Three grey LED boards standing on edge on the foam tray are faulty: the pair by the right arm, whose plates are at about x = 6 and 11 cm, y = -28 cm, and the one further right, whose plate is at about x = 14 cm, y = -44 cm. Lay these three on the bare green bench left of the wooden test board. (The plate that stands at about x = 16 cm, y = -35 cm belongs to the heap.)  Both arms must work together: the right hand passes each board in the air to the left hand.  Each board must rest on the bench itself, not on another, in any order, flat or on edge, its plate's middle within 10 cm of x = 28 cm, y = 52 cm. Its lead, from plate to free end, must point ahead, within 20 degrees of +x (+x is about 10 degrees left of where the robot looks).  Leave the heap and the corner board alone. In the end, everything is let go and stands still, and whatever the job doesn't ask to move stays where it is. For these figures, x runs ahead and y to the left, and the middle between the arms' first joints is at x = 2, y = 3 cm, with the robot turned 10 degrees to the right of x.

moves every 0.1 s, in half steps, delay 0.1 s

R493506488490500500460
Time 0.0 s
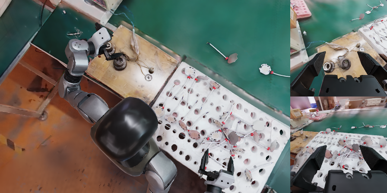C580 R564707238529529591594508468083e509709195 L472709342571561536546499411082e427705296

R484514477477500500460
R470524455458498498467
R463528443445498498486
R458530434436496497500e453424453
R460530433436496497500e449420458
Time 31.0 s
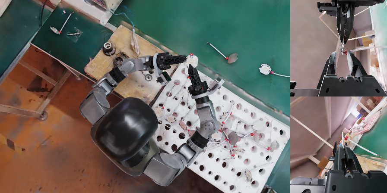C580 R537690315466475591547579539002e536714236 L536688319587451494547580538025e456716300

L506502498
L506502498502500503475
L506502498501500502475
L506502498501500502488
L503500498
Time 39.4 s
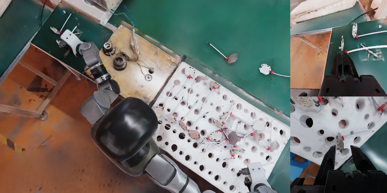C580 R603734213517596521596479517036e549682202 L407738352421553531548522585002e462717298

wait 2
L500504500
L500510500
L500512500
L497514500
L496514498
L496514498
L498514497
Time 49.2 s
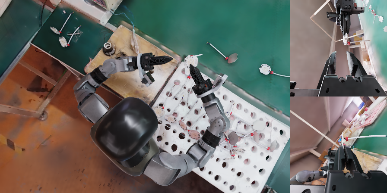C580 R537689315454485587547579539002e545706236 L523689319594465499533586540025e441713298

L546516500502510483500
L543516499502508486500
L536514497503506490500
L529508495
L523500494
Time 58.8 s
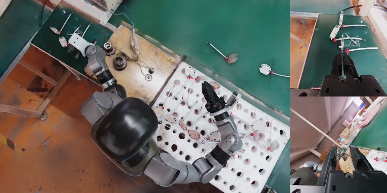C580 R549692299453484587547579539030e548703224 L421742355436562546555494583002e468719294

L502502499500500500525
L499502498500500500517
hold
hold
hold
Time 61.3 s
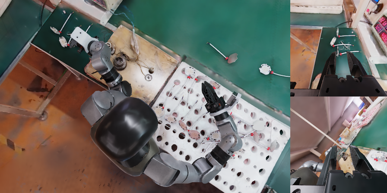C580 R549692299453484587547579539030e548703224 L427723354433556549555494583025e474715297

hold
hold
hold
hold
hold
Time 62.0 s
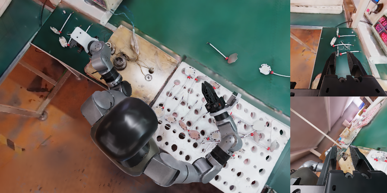C580 R549692299453484587547579539030e548703224 L427723354433556549555494583025e474715297

done
